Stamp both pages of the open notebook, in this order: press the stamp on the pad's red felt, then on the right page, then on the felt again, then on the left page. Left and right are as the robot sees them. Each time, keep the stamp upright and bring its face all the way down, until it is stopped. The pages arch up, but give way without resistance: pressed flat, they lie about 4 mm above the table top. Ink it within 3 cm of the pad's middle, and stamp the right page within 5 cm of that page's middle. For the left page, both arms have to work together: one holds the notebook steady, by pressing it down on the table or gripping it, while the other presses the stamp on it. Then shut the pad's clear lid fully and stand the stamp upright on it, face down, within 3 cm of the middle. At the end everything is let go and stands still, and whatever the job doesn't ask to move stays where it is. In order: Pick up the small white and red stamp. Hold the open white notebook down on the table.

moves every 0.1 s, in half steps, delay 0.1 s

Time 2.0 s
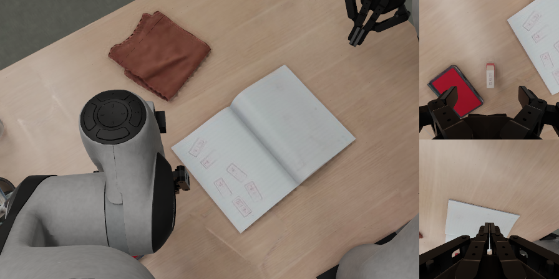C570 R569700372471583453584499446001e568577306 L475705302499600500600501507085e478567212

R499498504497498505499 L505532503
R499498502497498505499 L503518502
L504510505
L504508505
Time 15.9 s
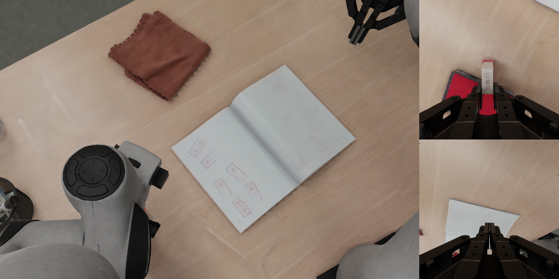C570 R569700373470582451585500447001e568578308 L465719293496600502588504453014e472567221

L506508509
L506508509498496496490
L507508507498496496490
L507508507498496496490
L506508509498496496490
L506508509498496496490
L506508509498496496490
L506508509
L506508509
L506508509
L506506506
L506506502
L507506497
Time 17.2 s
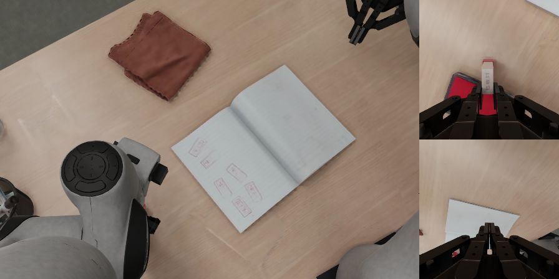C570 R569700373470582451585500447001e568578308 L465719295497600503589504454014e471568222

L505506496
L505506496
L502482494
L497458491
L464444468
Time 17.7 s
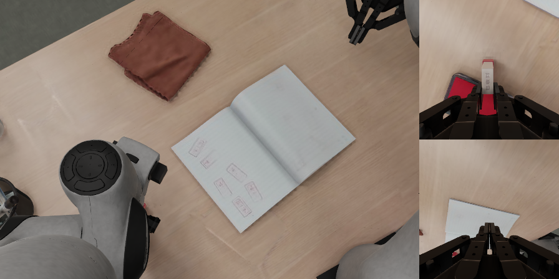C570 R569700373470582451585500447001e568578308 L466718295498600502589503455014e471567221

L426430448
L417452441501504506490
L422480440503504507490
L455500453
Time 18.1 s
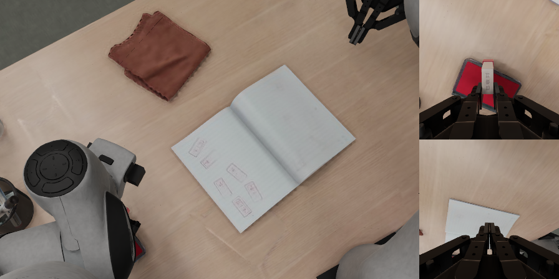C570 R569700373470582451585500447001e568578308 L457713291499600501590502456014e475567213

L481510468
L492512483
L495512489
L498516489
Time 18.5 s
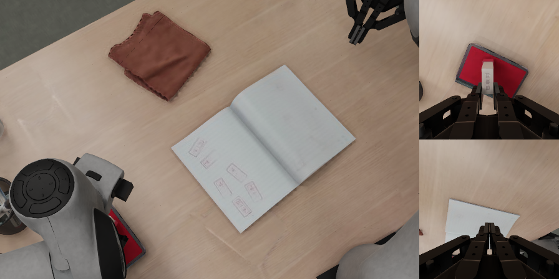C570 R569700373470582451585500447001e568578308 L453714286497600501590503456014e476567211

L499520487
L498516489
L498510492
L498506492
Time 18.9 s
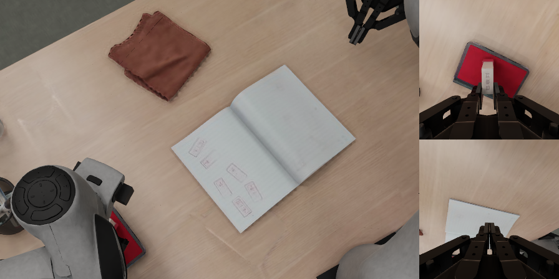C570 R569700373470582451585500447001e568578308 L453716286497600502590503456014e474567213

L498506492
L498506492
L498506492
L498506492
L498506492
L498484492
L498464492
L518430505
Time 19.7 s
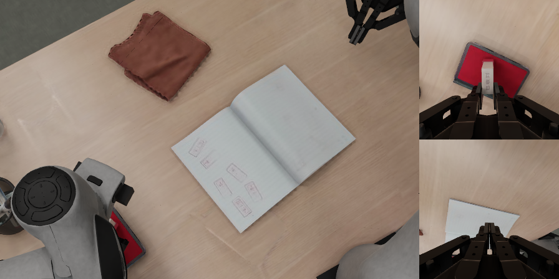C570 R569700373470582451585500447001e568578308 L453716285497600502590503456014e475567212

L539396521
L581400552
L613418572
L640448582
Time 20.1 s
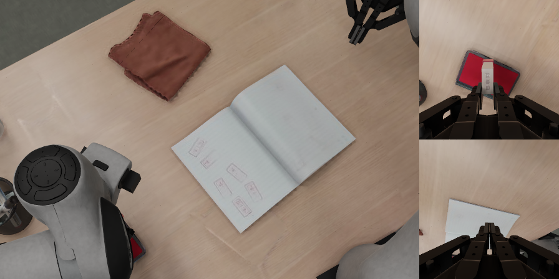C570 R569700373470582451585500447001e568578308 L459707290497600501589503454014e480568204

L653474584
L655488588495496497490
L655498592493496496490
L650500596493496496490
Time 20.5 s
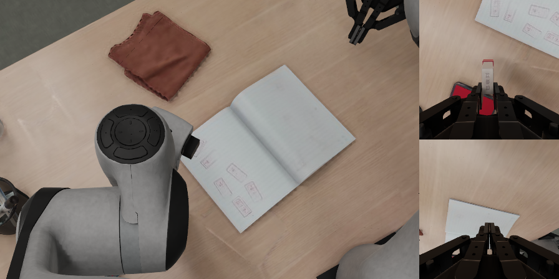C570 R569700373470582451585500447001e568578308 L480702302495600505588507453014e481568207

L649502601493494493490
L648502602493494493490
L648502602493494493490
L650504603491492492490
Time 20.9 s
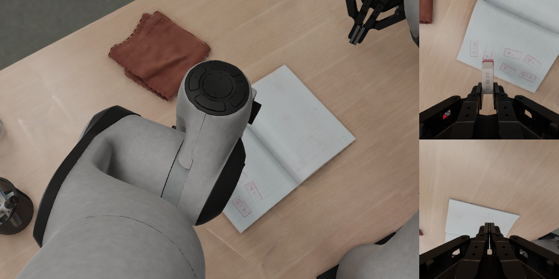C570 R569700373470582451585500447001e568578308 L501702316494600506587508452014e474569224

L651506602490492493490
L650512599491494496490
L649514598490494501490
L629542587491494503490
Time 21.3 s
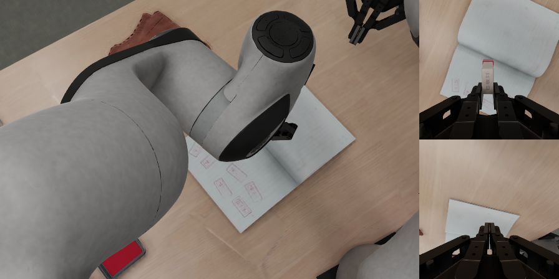C570 R569700373470582451585500447001e568578308 L523701330499600505588503453014e464576246

L611566579492496504490
L571578555494496506490
L539582536496496507490
L514560522497496508490
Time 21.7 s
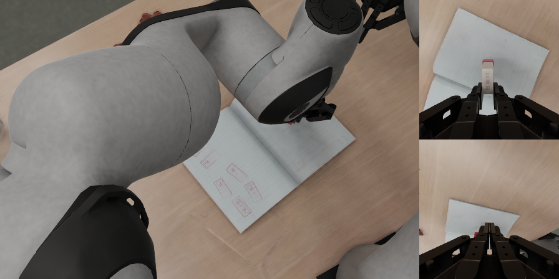C570 R569700373470582451585500447001e568578308 L539709340500600502588501453014e466588263

L503536517500496507490
L499514512503498507490
L498504506504498508490
L497502501506498506490
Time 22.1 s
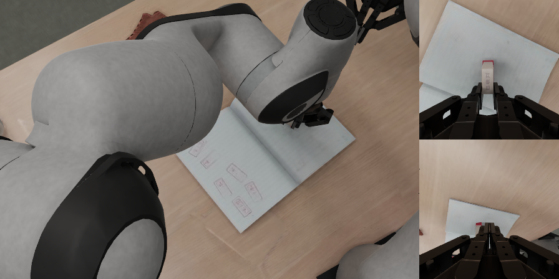C570 R569700373470582451585500447001e568578308 L539718341500600499589500454014e467594268

L495506497506498506490
L493506496504498505490
L493506496504498505490
L493506496504498505490
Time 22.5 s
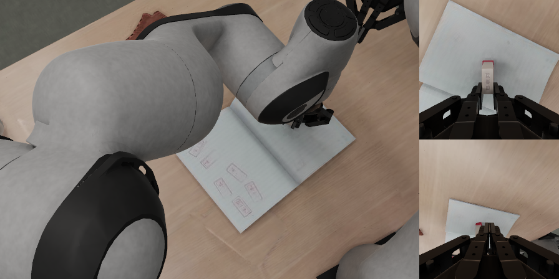C570 R569700373470582451585500447001e567578308 L539718341500600500589500454014e467593268

L493506496504498505490
L493506496504498505490
L493506496504498505490
L493506496504500505490
L493506496504500505490
L493482496504500505490
L493458496504500505490
R481504485 L472420481504500505490
R461508472 L449382465504500505490
R424516441 L399390435503500507490
R393520416 L355412407503502509490
R364520394 L323448383503502514490
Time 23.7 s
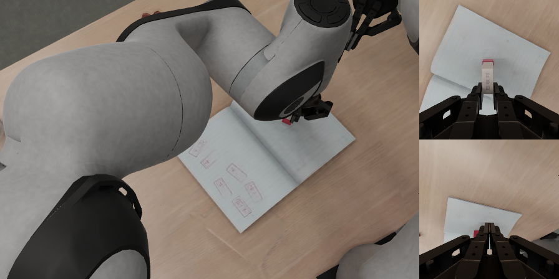C570 R564703370472582450585498448001e566577307 L535707339503600500590497456014e465586261

R351520381 L312472371504502512490
R348518376504504505499 L311484368504502512490
R350516375504504505499 L311486368505504513490
R355518376504504505499 L311484373507504514490
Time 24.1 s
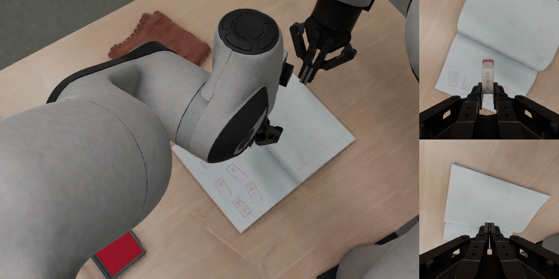C570 R543708354472582449586497449001e564574299 L513704324504600498590495456014e464574241

R360522379504504505499 L311482375510504517490
R382548399502504504499 L314480379510502517490
R404576416 L315476385512502515490
R444582450 L321474387511502512490
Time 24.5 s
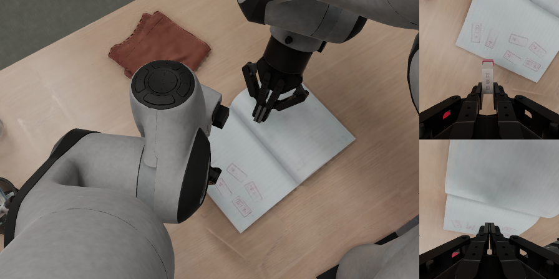C570 R522714337471582450586499449001e561572293 L488705308502600497590497456014e474568220

R473582475 L330474388510504509490
R491562496 L349496396509504508490
R497542505 L367516403508504506490
R492526509 L413538432507504504490
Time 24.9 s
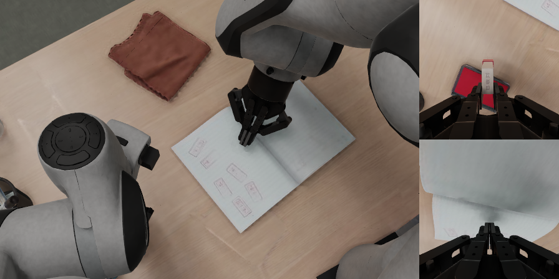C570 R519724331472582451585497447001e555574296 L462705293498600499590501456014e479567206

R488516511503500507499 L448552455
R486514510503500507499 L477544480
R487514508501500506499 L494534494
R488516507501498506499 L500526500
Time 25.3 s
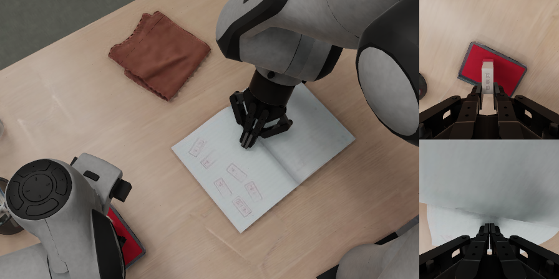C570 R519727332472583451585497447001e554575298 L453712285497600501590504456014e478567207

R489518505500498507499 L501520498
R489518505500498507499 L499518494
R489522505501498506499 L498518492
R491522503 L497512493
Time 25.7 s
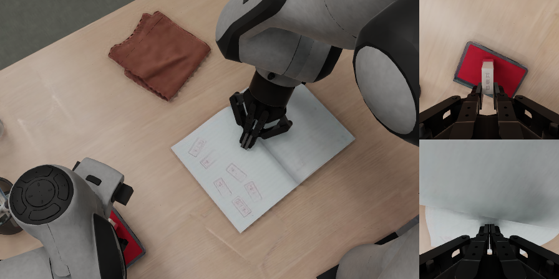C570 R519727331471582451585498447001e554576298 L454715285497600501590503456014e475567211

R491522503 L496506495
R492522504 L498504496
R492522504 L498504496
R492522504 L498504496
R492522504 L498504496
R492522504 L498502496
R492522504 L498504496
R492522504 L498478496
R492522504 L499454497
R492522504 L529422515
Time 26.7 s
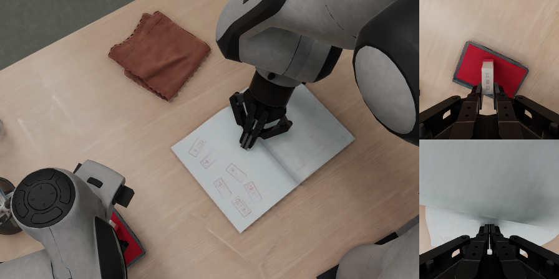C570 R519727331471582451585498447001e554576299 L454716285497600502589503455014e475567211

R492522504 L559392535
R492522504 L606402564
R492522504 L641424581
R492522504 L665456587
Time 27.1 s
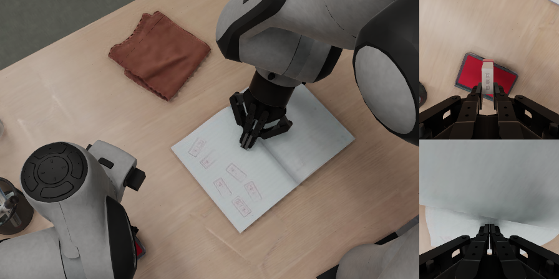C570 R519727331471582451585498447001e554576299 L461706291496600502588504453014e480568204

R492522504 L674478588
R492522504 L675490591496496495490
R492522504 L671496596494494494490
R492522504 L655524592493494493490
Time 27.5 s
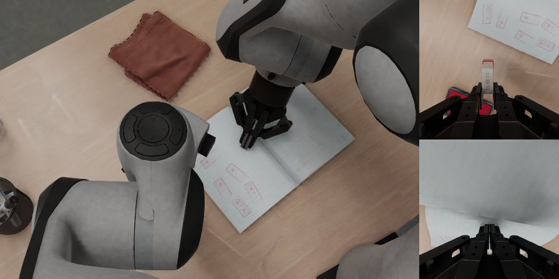C570 R519727331471582451585498447001e554576299 L485702303494600505587507452014e481568209

R492522504 L633546585493492493490
R492522504 L594548561492492490490
R492522504 L563560542492492487490
R492522504 L536568525492492490490
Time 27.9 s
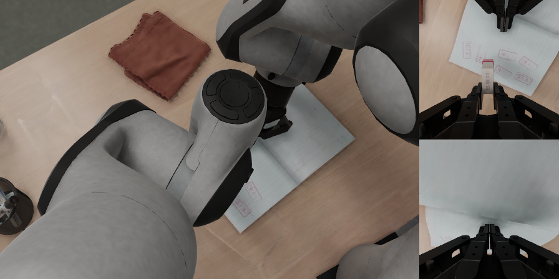C570 R519727331471582451585498447001e554576299 L503706314494600505587508452014e470569228

R492522504 L517558514494492494490
R492522504 L510546507495494497490
R492522504 L507530500
R492522504 L501520498
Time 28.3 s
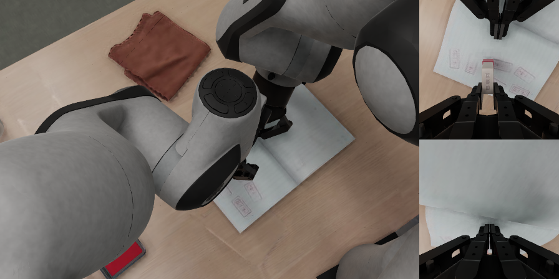C570 R519727331471582451585498447001e554576299 L506715315499600502588501453014e461574241

R492522504 L496514495501496506490
R492522504 L493514493501496506490
R492522504 L493510493501496506490
R492522504 L492506494501496506490
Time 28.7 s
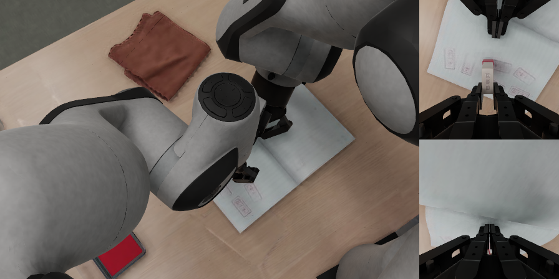C570 R519727331471582451585498447001e554576299 L506718315500600501589501454014e460575244

R492522504 L492504494501496506490
R492522504 L492504494501498506490
R492522504 L492504494
R492522504 L492504494
R492522504 L492504494
R492522504 L492504494
R492522504 L492482494
R492522504 L492458494
R491500503 L474416485
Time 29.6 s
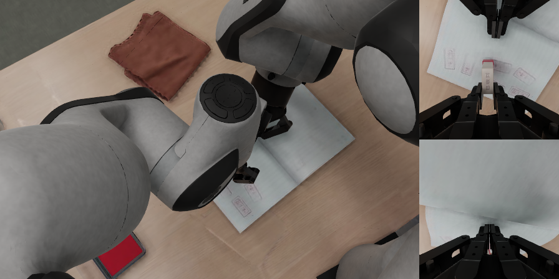C570 R519727331471582451585498447001e554576299 L507717315500600501589501454014e460574243

R489480502 L456388480502500508490
R489480502 L440396474503502514490
R466452487497500505499 L394414446504502519490
R442426468493500507499 L362434419504502519490
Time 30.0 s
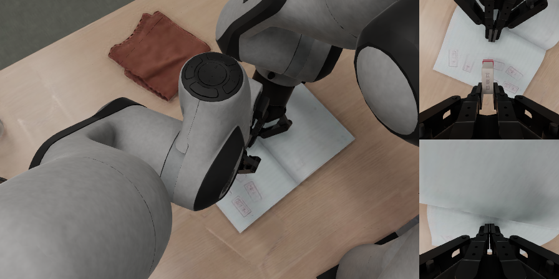C570 R519726332471583452585499447001e554575298 L506706315505600500589495456014e468570231

R404432438489498509499 L335444401503502517490
R378448416488498511499 L322444395504502515490
R361470399485498512499 L326442393505502511490
R356488391482500512499 L336440392504502508490
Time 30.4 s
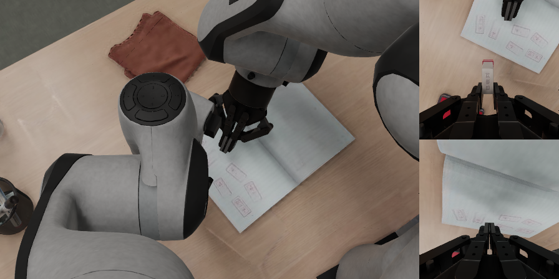C570 R506719325468580449585500447001e555573293 L484701304500600499590500456014e481568210

R358500392481500511499 L346440392506502506490
R360510401483500510499 L354442392505504503490
R365526411484502509499 L365448392504504501490
R363540420488502507499 L371454394
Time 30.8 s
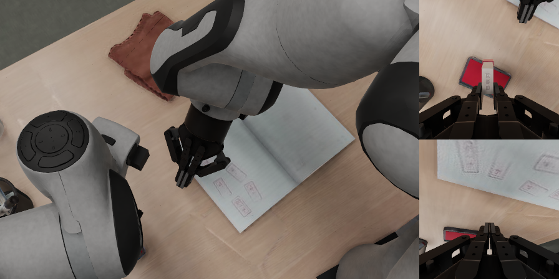C570 R487719308465574442586500448001e549574291 L459696290498600500590502456014e487571193

R384546436492502504499 L376464395498504499490
R399548449 L381472398492504497490
R423540467 L402494412489504495490
R439530480 L424512427490504493490
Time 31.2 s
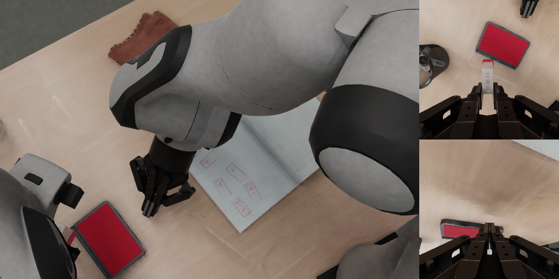C570 R472724297465572440586499449001e540578292 L439693276498600498590501456014e491574185

R451516491 L461538454494504494490
R458508494 L490556476499504494490
R465502498 L514548500504504498490
R469500499 L529536515e484490520
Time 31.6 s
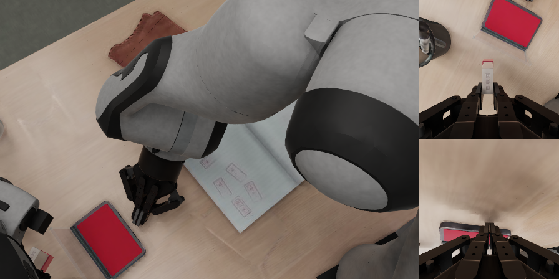C570 R468727294465572440586498449001e536581293 L431698269499600495590499456014e491573189

R474498499 L540516527506504499490e497498505
R476498500 L545502533507502500490
R477498499 L547494534509502501490
R477498499 L547490534509500501490
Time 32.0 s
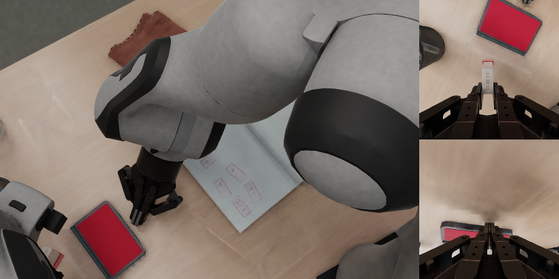C570 R468727294465572440586499449001e536581293 L434702271498600496589500454014e488571192

R477498499 L550490534509498501490
R477498499 L550490534511496502490
R495478514 L551494535509496501490
R518458531 L551498535507496500490
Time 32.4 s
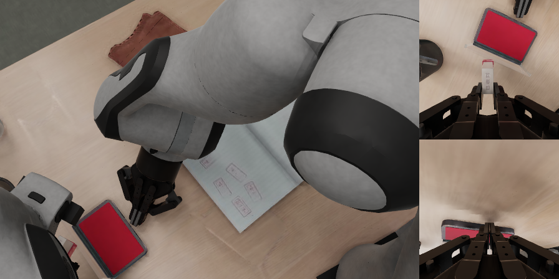C570 R467727294464571440586499448001e537581293 L440702275497600499588502453014e489571191

R549426550 L555506537506496499490
R573396564 L557514541
R578390555 L557528544
R574396540 L559538545
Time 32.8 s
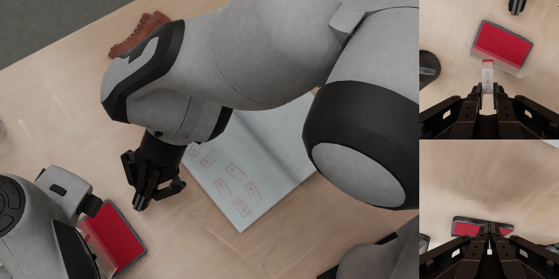C570 R471721302464572441585500448001e541578292 L445703279495600501588505453014e488571193

R556426514 L554548539501496496490
R539454495 L549554535502496494490
R527474485 L537544527500496493490
R523486484 L527534521500494493490
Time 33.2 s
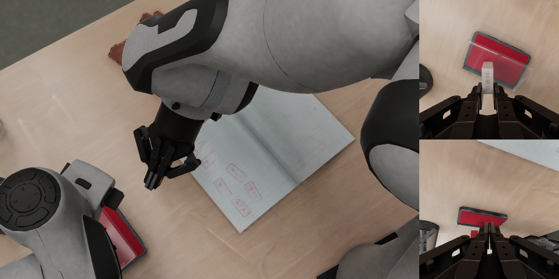C570 R476711307462571441585501447001e550573288 L451710283495600502588505452014e483568202

R518490491 L516524516501494496490
R513490495 L509516511501494498490
R512490496 L507512507
R511490498 L507510504
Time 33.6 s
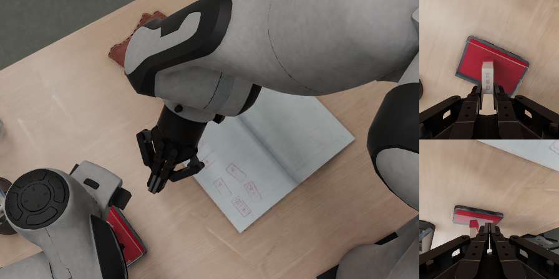C570 R477711305463571440585500447001e550573288 L453714284497600501588503453014e479567209

R511490498 L504504505
R511488498 L504502505
R511488498 L503502502
R511488498 L503502502
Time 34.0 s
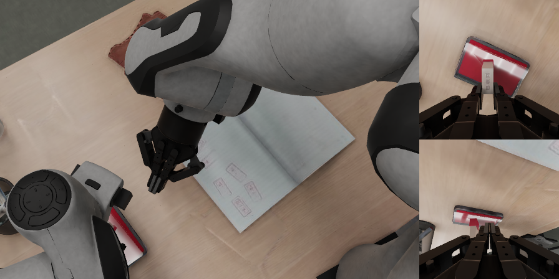C570 R477711305463571440585500447001e550573288 L453715284497600502588503453014e478567210

R511490498 L503502502
R511490498 L503502502
R508490498 L503502502
R507492500 L503502502
R507492500 L503502502
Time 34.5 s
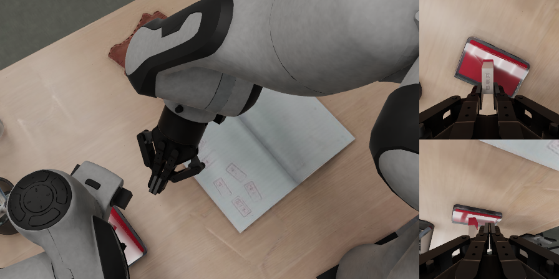C570 R478711305463571440585500447001e551573287 L453715284497600502589504454014e478567210

R507492500 L503502502
R507492500 L503502502
R509492501 L503502502
R509494501 L503502502
R506494502 L503502502
R506496502 L503502502
R504496501 L503502502
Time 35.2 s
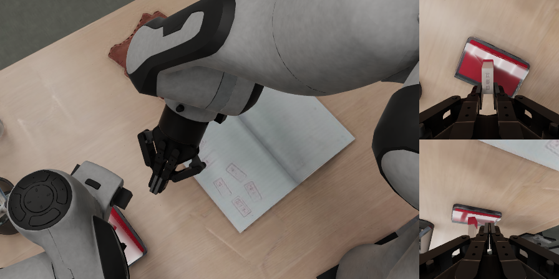C570 R478710305463571440585500448001e551572287 L453715284497600502589504454014e478567210

R504496501 L503502502
R504496501
R504496501 L503502502
R504496501 L503502502
R503496502
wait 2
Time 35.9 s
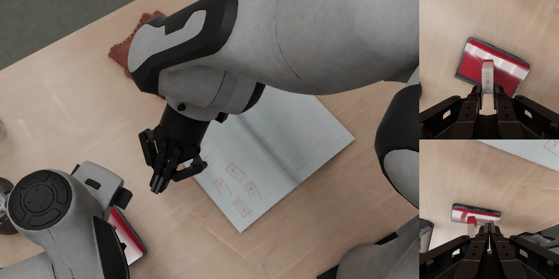C570 R479710305463570439585500448001e552572287 L453715284497600502589504454014e478567210

hold
hold
hold
L493498493498498499540
L483492486498498499540
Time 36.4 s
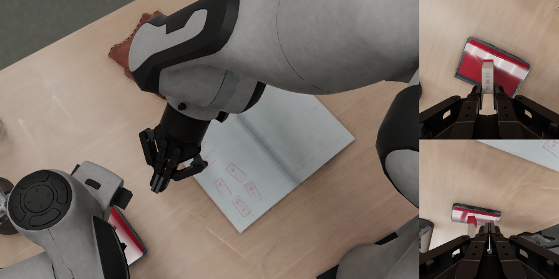C570 R479709305463570439585500448001e552572287 L453715284497600502589504454014e478567210

L483492486498498499540
L485492487500498500532
L490472491500502500524
L492452494500502500515
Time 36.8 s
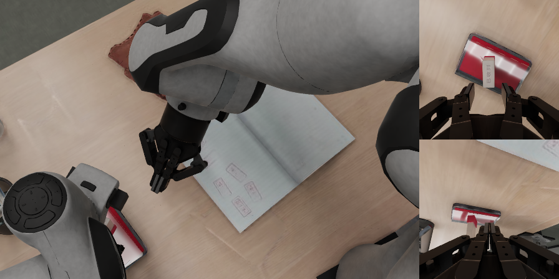C570 R479709305463570439585500448001e552572287 L452715283497600502590503456044e478567209

L493416496500502500507
L497384498
L500364500
L504356498504506501500
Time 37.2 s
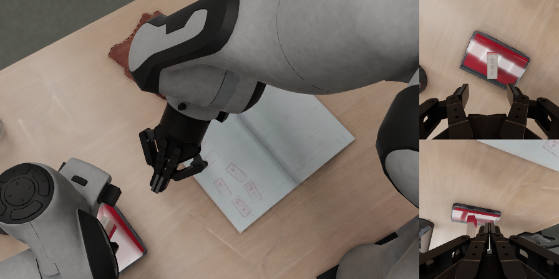C570 R479709305463570439585500448001e552572287 L450708283498600499590502457055e483569202

L506374494504506501500
L507396490504506501500
L508432488503506499500e545540422
L509458490501506498500e529528447
